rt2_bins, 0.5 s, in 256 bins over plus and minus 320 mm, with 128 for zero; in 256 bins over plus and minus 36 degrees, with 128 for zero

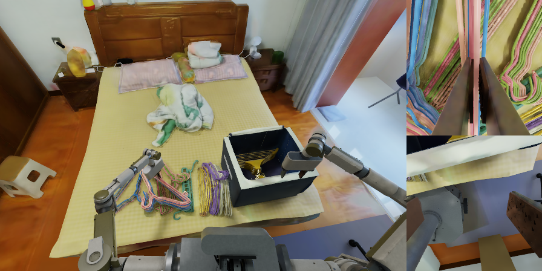R 431 -369 525, -2 1 -100, 1 -100 -1, 84. L 609 391 129, -3 -10 -99, 81 -59 4, 4. Camera -52 78 1407, 64 0 -77, 2 -100 1

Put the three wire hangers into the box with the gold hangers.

0 128 128 128 128 128 128 0 128 130 151 128 128 128 255
